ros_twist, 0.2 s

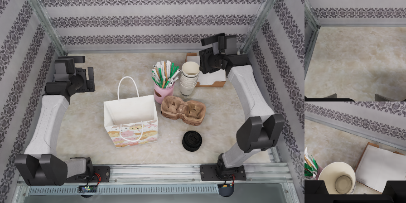R 419 -235 234, 68 28 -67, 38 -93 -1, 32. L 337 305 223, 74 0 -68, 0 -100 -1, 73. Camera -164 2 955, 50 1 -87, -1 -100 -1

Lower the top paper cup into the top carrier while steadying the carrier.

right_twist: {linear: {x: 0.051, y: 0.020, z: -0.033}, angular: {x: -0.01, y: -0.01, z: 0.01}}
right_gripper: {position: 0.026}
left_twist: {linear: {x: 0.000, y: 0.000, z: 0.000}, angular: {x: 0.00, y: 0.00, z: 0.00}}
left_gripper: {position: 0.073}
